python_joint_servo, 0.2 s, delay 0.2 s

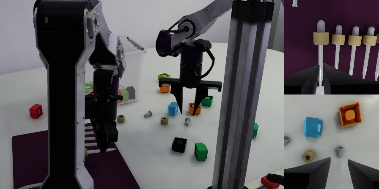R joints 26 111 72 -50 0 64, 308 -143 48, -1 0 -100, -62 -78 1, 28. L joints -33 109 66 -50 -6 -115, 271 128 38, 2 11 -99, 99 -16 0, 5. Camera -355 355 518, 79 -42 -46, -47 -88 0
right.servo_j([0.448, 1.945, 1.256, -0.878, 0.000, 1.119])
right.gripper.move(0.028)
left.servo_j([-0.581, 1.899, 1.158, -0.871, -0.102, -2.012])
left.gripper.move(0.005)

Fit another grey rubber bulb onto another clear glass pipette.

right.gripper.move(0.027)
left.servo_j([-0.588, 1.932, 1.136, -0.821, -0.101, -2.033])
left.gripper.move(0.000)
